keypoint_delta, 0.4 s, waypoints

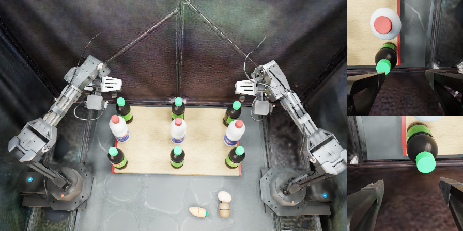R 298 933 498, 1 100 1, -100 1 3, 56. L -268 940 517, -8 100 -2, -100 -8 2, 56. Camera 1238, 0 91 42, 100 0 0

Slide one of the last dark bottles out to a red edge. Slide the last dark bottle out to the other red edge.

R500500500505501499496501499 L502495495501503503510500502
